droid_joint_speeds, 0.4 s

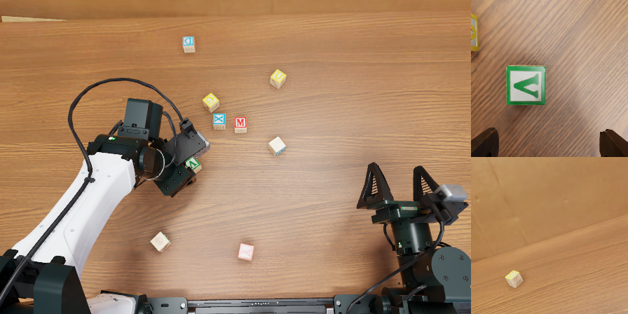R joints -1 2 2 -1 -3 20, 244 -245 195, 100 3 -2, 2 -94 -33, 97. L joints -9 88 53 -42 15 41, 291 159 75, 19 -29 -94, -78 -62 4, 57. Camera 68 36 788, 33 1 -94, -1 -100 -2

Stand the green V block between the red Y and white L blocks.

[0.00, 0.00, 0.00, 0.00, 0.00, 0.00, 0.01, -0.03, 0.09, 0.01, 0.04, -0.03, 0.03, 0.43]
